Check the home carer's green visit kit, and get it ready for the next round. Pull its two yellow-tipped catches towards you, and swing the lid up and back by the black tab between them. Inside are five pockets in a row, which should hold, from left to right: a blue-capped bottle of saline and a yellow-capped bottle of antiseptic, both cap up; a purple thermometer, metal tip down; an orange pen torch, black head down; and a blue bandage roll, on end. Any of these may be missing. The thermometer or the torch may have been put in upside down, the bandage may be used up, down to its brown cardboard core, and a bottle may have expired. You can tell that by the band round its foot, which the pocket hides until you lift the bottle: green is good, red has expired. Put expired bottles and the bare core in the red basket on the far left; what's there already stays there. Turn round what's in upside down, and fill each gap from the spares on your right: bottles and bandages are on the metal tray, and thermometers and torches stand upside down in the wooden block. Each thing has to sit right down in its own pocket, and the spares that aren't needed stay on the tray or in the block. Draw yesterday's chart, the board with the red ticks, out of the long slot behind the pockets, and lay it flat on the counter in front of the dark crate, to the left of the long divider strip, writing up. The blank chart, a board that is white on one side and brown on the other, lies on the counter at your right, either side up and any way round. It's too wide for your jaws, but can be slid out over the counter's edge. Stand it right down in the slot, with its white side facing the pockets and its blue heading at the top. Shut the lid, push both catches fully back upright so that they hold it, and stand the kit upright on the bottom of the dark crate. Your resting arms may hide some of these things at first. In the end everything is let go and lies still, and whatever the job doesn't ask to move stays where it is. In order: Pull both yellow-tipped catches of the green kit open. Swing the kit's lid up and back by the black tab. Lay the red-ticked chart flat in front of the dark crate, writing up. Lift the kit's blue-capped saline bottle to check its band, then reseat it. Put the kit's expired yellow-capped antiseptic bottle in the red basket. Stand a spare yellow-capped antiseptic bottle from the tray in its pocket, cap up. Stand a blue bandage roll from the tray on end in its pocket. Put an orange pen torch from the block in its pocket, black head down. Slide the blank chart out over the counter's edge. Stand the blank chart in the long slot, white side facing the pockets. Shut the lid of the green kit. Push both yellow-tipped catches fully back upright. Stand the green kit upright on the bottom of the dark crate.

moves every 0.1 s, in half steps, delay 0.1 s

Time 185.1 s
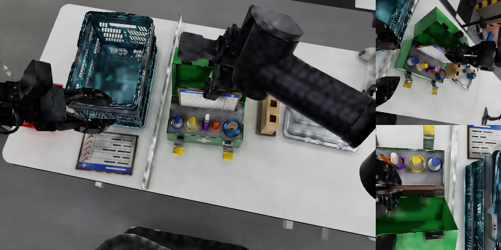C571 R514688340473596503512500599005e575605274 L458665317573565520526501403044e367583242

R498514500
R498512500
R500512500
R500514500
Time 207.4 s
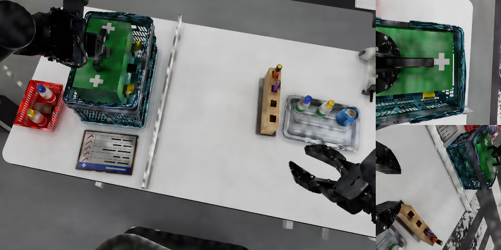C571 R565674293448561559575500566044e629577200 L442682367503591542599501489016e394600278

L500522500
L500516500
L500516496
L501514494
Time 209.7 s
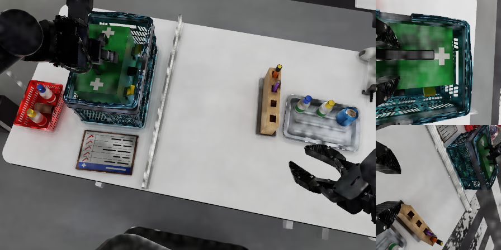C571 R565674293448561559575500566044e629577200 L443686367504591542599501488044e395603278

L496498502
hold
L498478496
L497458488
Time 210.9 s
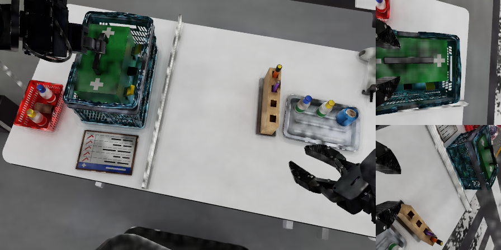C571 R565674293448561559575500566044e629577200 L441664360504591542599501489044e387595273

hold
hold
hold
hold
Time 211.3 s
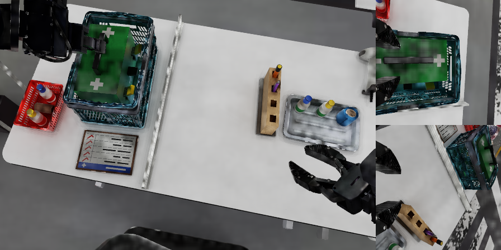C571 R565674293448561559575500566044e629577200 L441664360504591542599501489044e387595273

hold
hold
hold
hold
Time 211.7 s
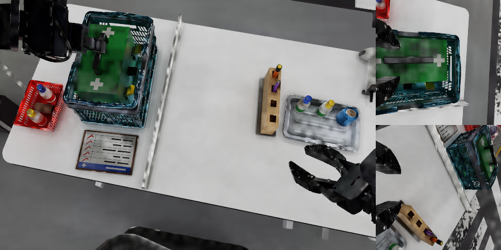C571 R565674293448561559575500566044e629577200 L441664360504591542599501489044e387595273

hold
hold
hold
hold
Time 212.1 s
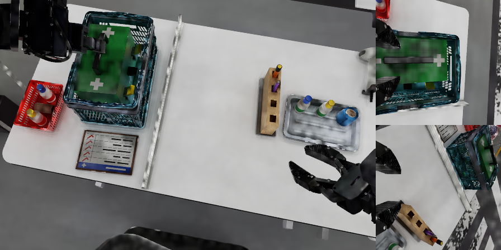C571 R565674293448561559575500566044e629577200 L441664360504591542599501489044e387595273

done
